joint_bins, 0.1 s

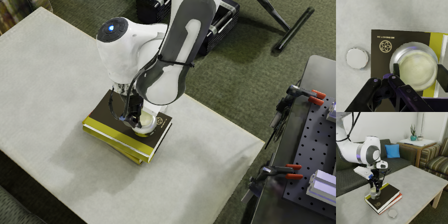R joints -13 57 16 -107 -34 154 26, 542 47 180, -13 -3 -99, -1 100 -2, 58. Camera 272 433 1001, 22 -45 -86, -90 -44 0

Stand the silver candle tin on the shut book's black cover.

128 130 128 131 128 128 127 51
